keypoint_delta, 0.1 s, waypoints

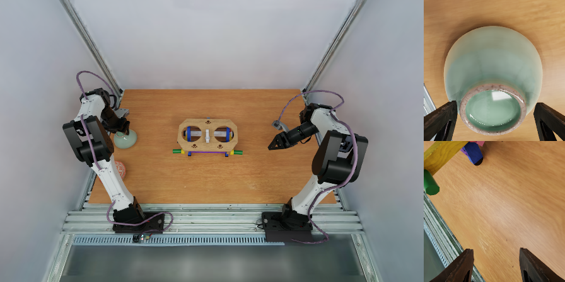R 268 729 397, -67 74 -9, 64 63 44, 39. L -456 790 516, 0 100 0, 98 0 -17, 67. Camera 858, 0 86 51, 100 0 0

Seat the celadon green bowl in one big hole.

R498499500501501502495496498 L501500499444500512552499492
